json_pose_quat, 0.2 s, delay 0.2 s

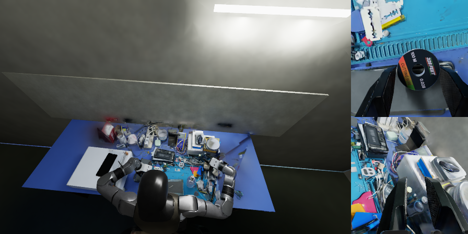R 271 -276 191, 65 69 -32, 74 -49 46, 20. L 216 123 34, -10 -33 -94, -97 25 2, 49. Camera -77 -67 1024, 64 -1 -77, 0 -100 2
{"right": {"position": [0.271, -0.276, 0.191], "rotation": [0.091, -0.641, -0.498, -0.576], "gripper": 0.020}, "left": {"position": [0.216, 0.123, 0.034], "rotation": [0.143, 0.605, -0.777, 0.100], "gripper": 0.049}}

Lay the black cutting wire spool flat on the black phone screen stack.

{"right": {"rotation": [0.091, -0.641, -0.499, -0.576]}, "left": {"position": [0.249, 0.152, 0.022], "rotation": [0.142, 0.603, -0.777, 0.112], "gripper": 0.039}}
